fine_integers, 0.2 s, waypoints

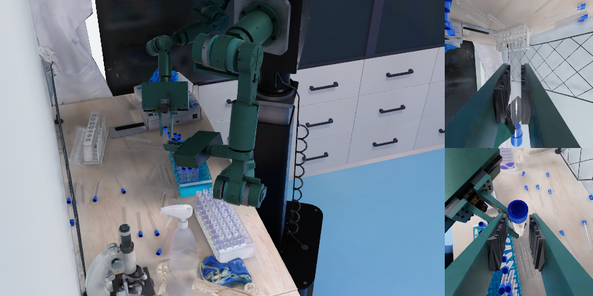R 301 182 231, -17 63 -76, 97 24 -2, 23. L 290 193 187, 91 -30 -28, 32 95 0, 11. Base. Head 11 65. Camera -226 1655 1352, 18 -77 -61, -97 -22 0
30136,18222,23103,-15571,-19788,-5573,2307,29006,19317,18664,2981,18339,-2248,1080,0,0,0,2001,11271

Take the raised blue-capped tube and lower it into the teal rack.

30136,18222,23103,-15578,-19789,-5587,2305,29005,19311,18676,2985,18338,-2244,282,-1,-1,-4,2002,11261
